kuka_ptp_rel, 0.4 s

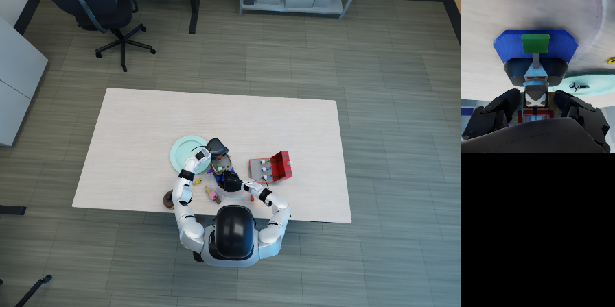R joints -58 -36 78 17 -91 4 -44, 299 47 78, 69 38 -62, -47 88 1, 39, tips -10 58 131, -12 104 130, -47 41 57. L joints -67 35 -30 37 44 -33 -17, 380 88 153, 1 -1 -100, 51 -86 2, 28, tips 3 66 123, 3 103 129, 45 46 56. Camera 65 16 1132, 32 1 -95, 8 -100 1

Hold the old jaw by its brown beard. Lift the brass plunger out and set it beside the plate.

R: PTP_REL {A1 -0.17, A2 -0.02, A3 0.41, A4 0.28, A5 -0.05, A6 -0.20, A7 -0.10}
R: GRIP(36.4)
L: PTP_REL {A1 0.16, A2 0.08, A3 0.15, A4 -0.35, A5 -0.06, A6 0.09, A7 -0.21}
L: GRIP(24.5)
